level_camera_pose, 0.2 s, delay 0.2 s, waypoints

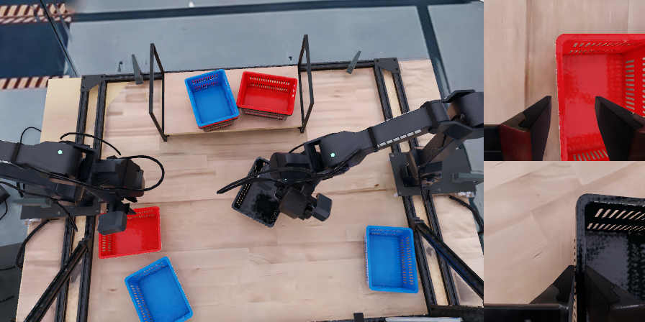R 90 876 206, -37 87 -32, -87 -20 45, 5. L -282 866 207, 29 94 -18, 8 -21 -97, 30. Camera 966, -1 94 35, 100 1 0
R522719301463587468413480545005 L429716302529594482508479403030

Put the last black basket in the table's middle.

R522723301463587468413479544000 L429722301529594481506479403030
